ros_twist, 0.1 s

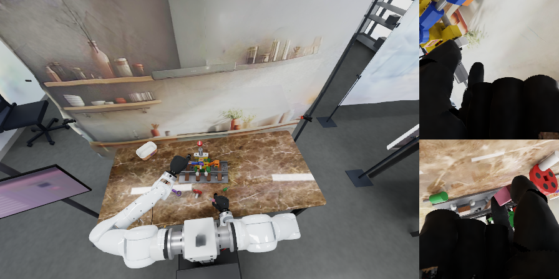R 290 -79 66, 45 75 -49, -87 49 -6, 17, tips 13 -128 205, 18 -156 187, -24 -127 100, -12 -128 91, 9 -120 81. L 467 71 328, 54 -47 -70, 70 -21 68, 24, tips -23 127 202, -12 153 193, -28 125 101, -16 123 93, 2 118 87. Camera -116 -40 1262, 62 -4 -79, -9 -100 -2

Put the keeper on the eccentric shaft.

right_twist: {linear: {x: 0.005, y: 0.009, z: 0.063}, angular: {x: -0.16, y: -0.08, z: 0.16}}
right_gripper: {position: 0.000}
right_thumb: {thumb_x: 0.000, thumb_y: 0.000, thumb_z: 0.000}
right_index: {index_x: 0.000, index_y: 0.000, index_z: 0.000}
right_middle: {middle_x: 0.000, middle_y: 0.000, middle_z: 0.000}
right_ring: {ring_x: 0.000, ring_y: 0.000, ring_z: 0.000}
right_little: {little_x: 0.000, little_y: 0.000, little_z: 0.000}
left_twist: {linear: {x: 0.002, y: 0.044, z: -0.002}, angular: {x: 0.00, y: 0.00, z: 0.00}}
left_gripper: {position: 0.027}
left_thumb: {thumb_x: 0.000, thumb_y: 0.000, thumb_z: 0.000}
left_index: {index_x: 0.000, index_y: 0.000, index_z: 0.000}
left_middle: {middle_x: 0.000, middle_y: 0.000, middle_z: 0.000}
left_ring: {ring_x: 0.000, ring_y: 0.000, ring_z: 0.000}
left_little: {little_x: 0.000, little_y: 0.000, little_z: 0.000}
